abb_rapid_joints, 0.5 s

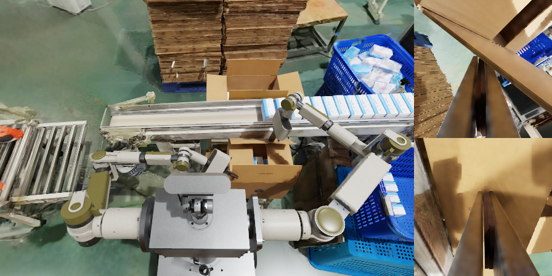R joints 0 42 -90 -78 -89 -48, 491 -355 23, -13 17 -98, -99 -2 13, 0. L joints 24 76 -106 -78 38 -126, 287 -149 12, -15 -80 -59, 69 -51 52, 0. Camera -143 -34 1091, 52 2 -86, 1 -100 -2
T_ROB_R: MoveAbsJ [-0.3,42.2,-90.1,-77.5,-88.9,-48.4], vmax, fine, tool0;
T_ROB_R: g_MoveTo 0.0;
T_ROB_L: MoveAbsJ [23.6,75.7,-106.5,-77.6,37.7,-126.2], vmax, fine, tool0;
T_ROB_L: g_MoveTo 0.0;

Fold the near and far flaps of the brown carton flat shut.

T_ROB_R: MoveAbsJ [-2.0,40.1,-93.7,-78.6,-87.3,-47.1], vmax, fine, tool0;
T_ROB_L: MoveAbsJ [22.2,76.3,-102.0,-83.9,37.1,-119.8], vmax, fine, tool0;
